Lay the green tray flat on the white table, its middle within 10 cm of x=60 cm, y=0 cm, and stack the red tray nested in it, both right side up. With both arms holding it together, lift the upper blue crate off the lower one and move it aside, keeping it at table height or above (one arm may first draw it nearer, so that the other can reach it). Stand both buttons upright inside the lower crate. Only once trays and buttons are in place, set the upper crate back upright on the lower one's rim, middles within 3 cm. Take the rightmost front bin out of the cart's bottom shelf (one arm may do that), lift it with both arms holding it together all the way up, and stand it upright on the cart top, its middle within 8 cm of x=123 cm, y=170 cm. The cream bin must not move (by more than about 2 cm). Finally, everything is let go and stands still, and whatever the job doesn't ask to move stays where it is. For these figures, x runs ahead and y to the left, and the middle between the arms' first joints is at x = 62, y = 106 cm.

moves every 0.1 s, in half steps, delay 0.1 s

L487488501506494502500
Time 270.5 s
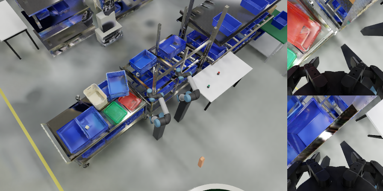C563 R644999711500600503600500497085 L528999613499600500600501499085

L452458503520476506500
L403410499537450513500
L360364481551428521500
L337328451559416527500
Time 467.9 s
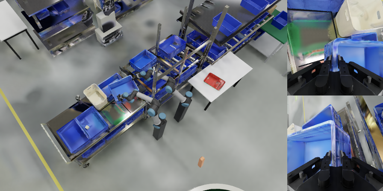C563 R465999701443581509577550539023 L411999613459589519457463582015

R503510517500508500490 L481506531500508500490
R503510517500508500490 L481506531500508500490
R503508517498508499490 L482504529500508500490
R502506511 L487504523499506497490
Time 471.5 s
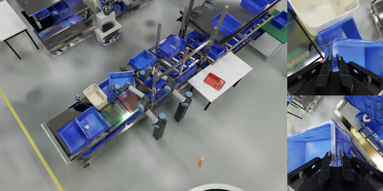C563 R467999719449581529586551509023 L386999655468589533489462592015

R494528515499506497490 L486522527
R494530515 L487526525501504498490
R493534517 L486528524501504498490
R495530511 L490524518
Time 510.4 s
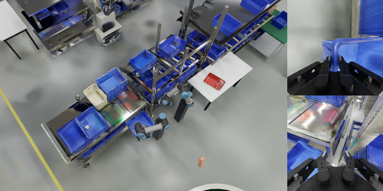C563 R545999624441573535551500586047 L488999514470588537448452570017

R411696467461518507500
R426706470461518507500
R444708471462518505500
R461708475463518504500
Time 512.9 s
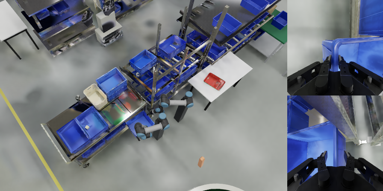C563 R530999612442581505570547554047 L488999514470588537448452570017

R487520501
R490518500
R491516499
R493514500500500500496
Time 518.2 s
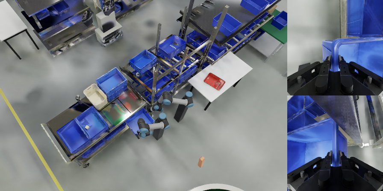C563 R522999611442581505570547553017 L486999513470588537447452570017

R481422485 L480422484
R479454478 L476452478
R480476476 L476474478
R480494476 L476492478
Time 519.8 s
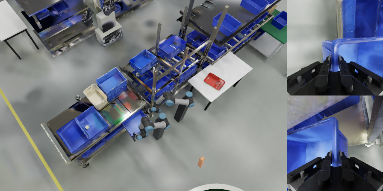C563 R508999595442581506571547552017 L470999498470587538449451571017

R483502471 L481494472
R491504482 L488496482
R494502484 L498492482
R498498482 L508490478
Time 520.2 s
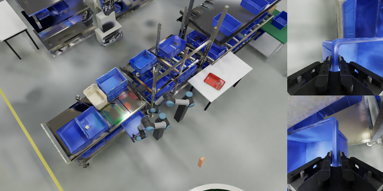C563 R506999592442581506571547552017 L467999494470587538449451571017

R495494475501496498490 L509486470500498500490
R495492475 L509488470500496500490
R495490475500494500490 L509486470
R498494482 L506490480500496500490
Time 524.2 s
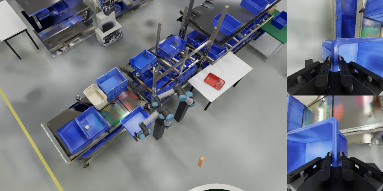C563 R508999577442581501567547558017 L477999477467588535443452567017

R479502512500504500490 L471500514
R479504512 L470500516501504498490
R479504512498504499490 L470502516
R483506510 L474502513
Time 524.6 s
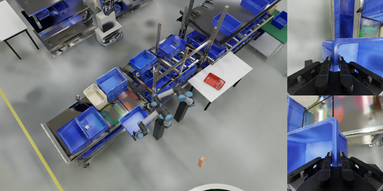C563 R504999580441581502567547557017 L471999480468588536445452568017

R483506510 L475504512500502500490
R483506510501502498490 L472504512500504500490
R483508510499504497490 L469504513
R483508510 L469504513498504499490
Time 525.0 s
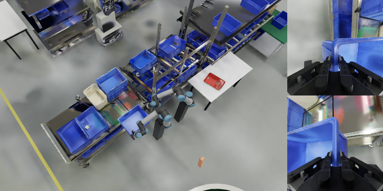C563 R501999581442581503569547555017 L466999483469588537446452569017

R482508512498504499490 L471504514
R480508511 L471504514498504499490
R480508511500504500490 L471502514
R488508506 L480504508
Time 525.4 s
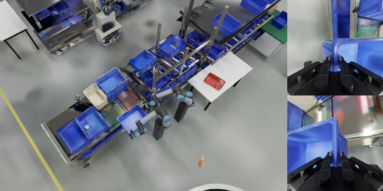C563 R498999583442581504570547554017 L461999485470588536447453571017

R488508506498504499490 L479504510501504498490
R487508508 L476504510
R480508511499504497490 L470504516
R482508512 L471506514500504500490
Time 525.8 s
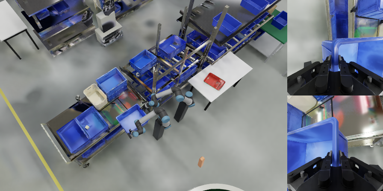C563 R495999585442582504571547552017 L457999487471588537448453571017

R483508510499504497490 L471504514
R483508510 L471504514498504499490
R482508512498504499490 L471504514499504497490
R487508508 L479504510
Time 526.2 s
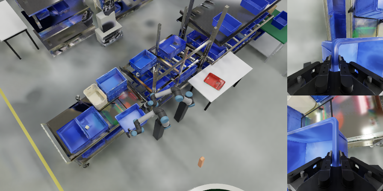C563 R492999586443582505572547551017 L452999490472588537450453573018

R488508506500504500490 L479504510
R484508509 L478504511
R480510511499504497490 L470506516500504500490
R483510510499504497490 L470506516
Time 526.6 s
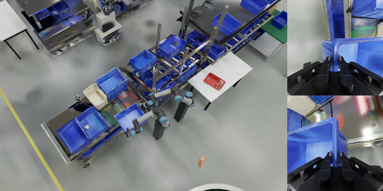C563 R489999588443582506573547549017 L448999492472589537451453574017

R483510510 L470504516498504499490
R483510510498504499490 L471504514499504497490
R482510509 L471504514
R488510506 L479506510
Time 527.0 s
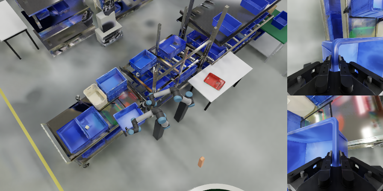C563 R486999589443582507574547547017 L442999494474589538453454575018

R487508508500502500490 L480504511500502500490
R487508508498504499490 L478504511
R482508509 L471504514498504499490
R482508509499504497490 L470506516
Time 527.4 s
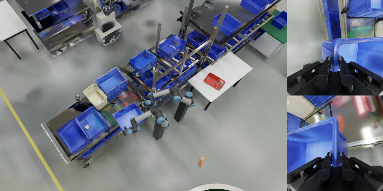C563 R484999591444582508575548545017 L438999497474589538454454576017

R480508511 L470506516499504497490
R482508512501504498490 L470506516501504498490
R482510509498504499490 L471504514
R488510506 L480504511
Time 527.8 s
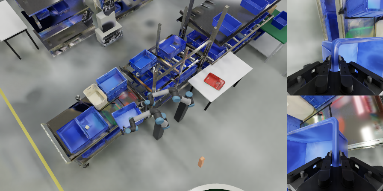C563 R481999592444582509576547544017 L433999499475589538455455577017

R487510508 L480504511498504499490
R487508508501502498490 L476506513
R482510509499504497490 L470506516
R482510509 L471506514501504498490
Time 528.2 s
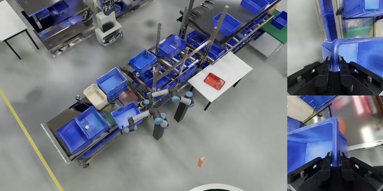C563 R478999594444583510577547542017 L428999502476590538456455578018

R482510509498504499490 L473506515
R483510510 L471506517
R483510510498504499490 L473506515498504499490
R484510509 L473506515
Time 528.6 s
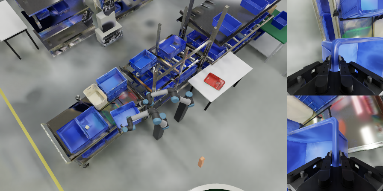C563 R475999595445583510578547541017 L423999504477590538458455579017

R483510507499504497490 L471506514
R482508509 L473506515501504498490
R482508509498504499490 L470506516
R483510510498504499490 L471506517
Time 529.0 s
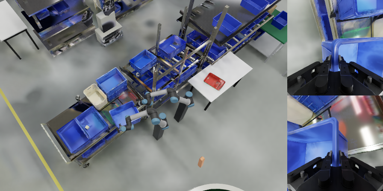C563 R472999597445583511579547539017 L418999507478590539460456580018

R483510510 L471506517498504499490
R487510508 L480506511
R485510507500504500490 L480506511
R485512507 L476508513499502497490
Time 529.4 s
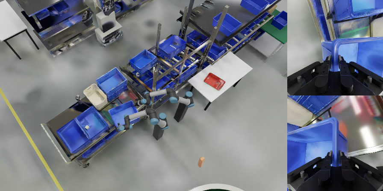C563 R469999598445583512580547537017 L414999509479590538462456581018

R482512509499504497490 L470508516
R482512509 L470508516499504497490
R482512509498504496490 L473508515
R488512506 L480506511
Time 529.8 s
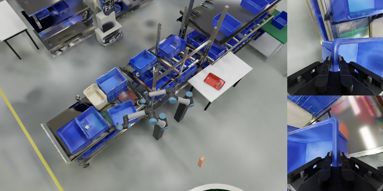C563 R466999600446583513581547535017 L409999512481590538463457582017

R490520508 L483512510498502499490
R490530508497502498490 L484518513497504498490
R490532508 L485520511
R494528505 L491520506
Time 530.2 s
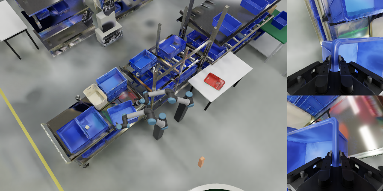C563 R464999601447584512582547533017 L406999514482591537464459584018

R498526503 L498520503499500497490
R499524502 L499516502
R501520503 L500512500
R500516500498500499529 L500508500
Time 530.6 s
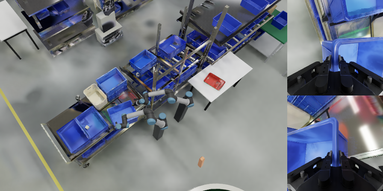C563 R463999601447584512582547533017 L405999514482591537464459584018

R502516501498500499529 L502506501
R502514501498500499530 L502506501
R502514501499500497522 L500504500
R503510499499500497509
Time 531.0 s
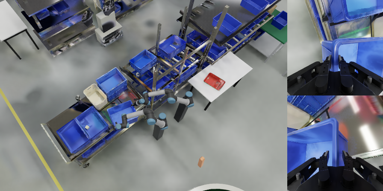C563 R463999602447584512582548532047 L405999514482591537463459584018

R504510498
R509500497
R513486495
R519476494
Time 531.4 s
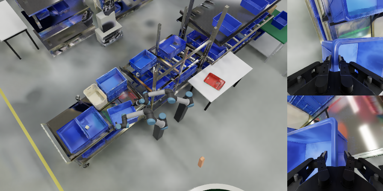C563 R464999602447584512582547532047 L405999514483591537463459584018

R520474492
R521474490
R520474489
R517478490
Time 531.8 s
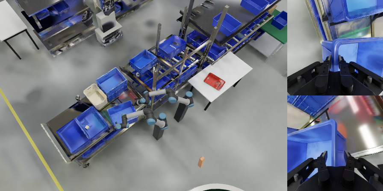C563 R468999601447584512582547532047 L405999514483591537463459584017

R517480490
R517482490
R518482488
R515484489
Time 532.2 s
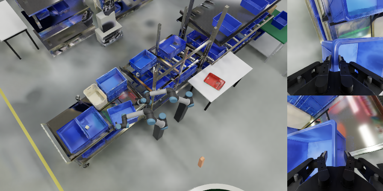C563 R470999600447584512582547532047 L405999514483591537463459584017

R514486490
R513486492
R511488491
R511488491
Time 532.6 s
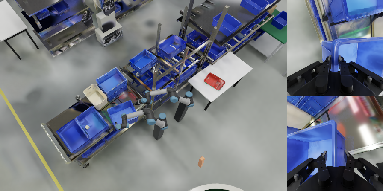C563 R472999599447584512582547532047 L405999514483591537463459584017

R511490491
R511490491
R508492491
R508494491
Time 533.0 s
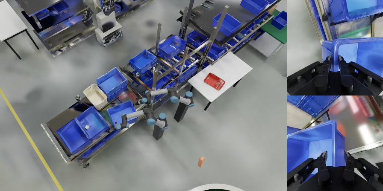C563 R473999599447584512582547532047 L405999514483591537463459584017

R509494494
R509494494
R507494493
R507496493
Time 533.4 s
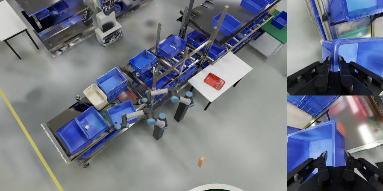C563 R474999598447584512582547532047 L405999514483591537463459584017

R507496493
R506496495
R505496493
R507496493
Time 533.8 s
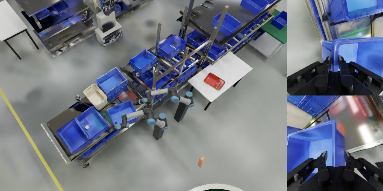C563 R474999598447584512582547532047 L405999514483591537463459584017

R507494493
R507494493
R505494493
R505494493
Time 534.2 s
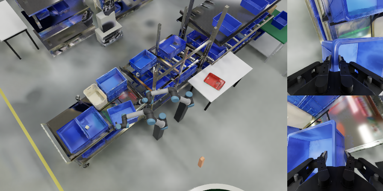C563 R475999598448584512582547532047 L405999514483591537463459584017

R506494495
R505494493
R505496493
R502498494
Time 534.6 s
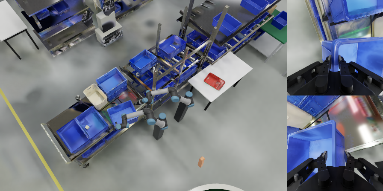C563 R475999598448584512582547532047 L405999514483591537463459584017

R503500495
R503500495
R503500495
hold
hold
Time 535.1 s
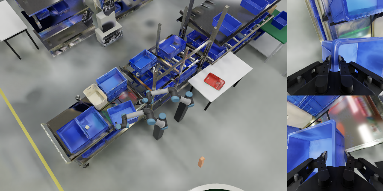C563 R476999597448584512582547532047 L405999514483591537463459584017

hold
L504500512500498500490
L506500523500496500490
L507500532499494502490
L504496532499494502490
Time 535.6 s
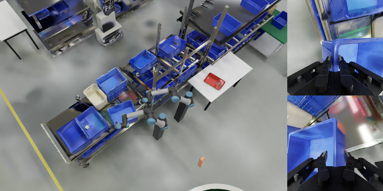C563 R476999597448584511582547532047 L406999517482591536462459583017

L506496533499494502490
L505494535500494500490
L506494533502492501490
L504494532502492501490
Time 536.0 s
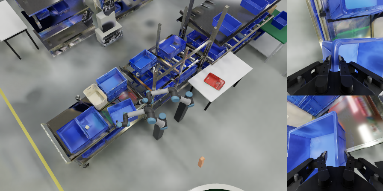C563 R476999597448584511582547532047 L407999523481591536458460581017

L504494532501494503490
L505492535499494502490
L505492535499494502490
L503492534499494502490
